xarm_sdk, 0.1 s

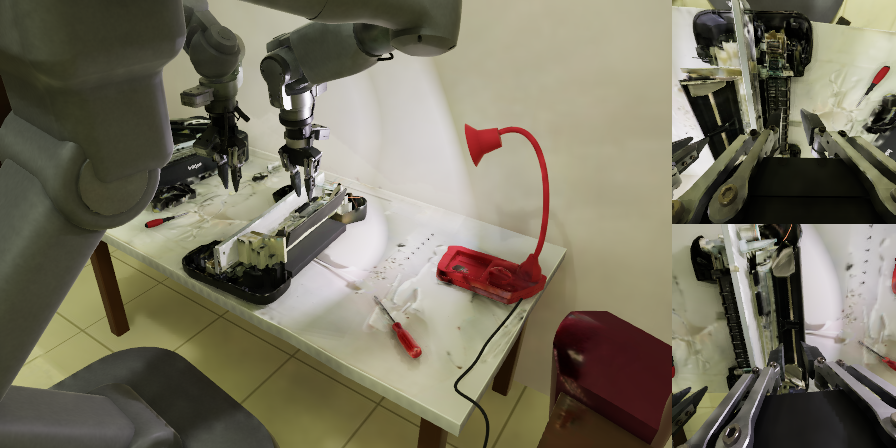R 402 -10 159, 9 2 -100, 19 -98 0, 27. L 317 135 162, 1 0 -100, -19 98 0, 27. Camera -323 -752 716, 64 57 -52, 67 -74 0
right.set_servo_cartesian([402.1, -9.6, 158.8, -180.0, -5.6, 11.1])
right.set_gripper_position(260)
left.set_servo_cartesian([316.9, 135.3, 161.8, -179.9, 0.5, -169.1])
left.set_gripper_position(261)

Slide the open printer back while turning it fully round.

right.set_servo_cartesian([437.4, 6.0, 157.0, -180.0, -7.3, 10.6])
right.set_gripper_position(268)
left.set_servo_cartesian([284.8, 120.2, 157.7, -180.2, 0.2, -169.6])
left.set_gripper_position(271)
